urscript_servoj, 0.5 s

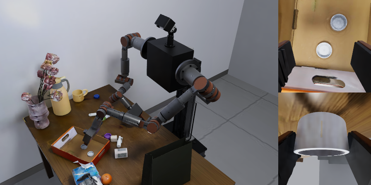R joints -88 91 66 -96 46 92 98, 289 0 45, -37 60 -71, -85 -53 -1, 45. L joints -135 -98 130 -61 -24 75 2, 740 53 143, 25 -33 -91, -81 -59 -1, 57. Torso joints 552. Base. Head 0 50. Camera 1068 1200 1307, -44 -70 -56, -85 53 0
servoj([-1.5315, 1.5937, 1.1518, -1.6727, 0.7979, 1.6057, 1.7086]) # right
rq_move(95) # right
servoj([-2.3641, -1.7085, 2.2717, -1.0617, -0.4263, 1.3154, 0.0370]) # left
rq_move(54) # left
set_torso([0.552])
set_base([0.000, 0.000, 0.0000])
set_head([0.0002, 0.8705])

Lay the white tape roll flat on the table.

servoj([-1.5405, 1.5931, 1.1565, -1.6609, 0.8049, 1.5943, 1.7070]) # right
rq_move(115) # right
rq_move(56) # left
set_base([0.000, 0.000, -0.0003])
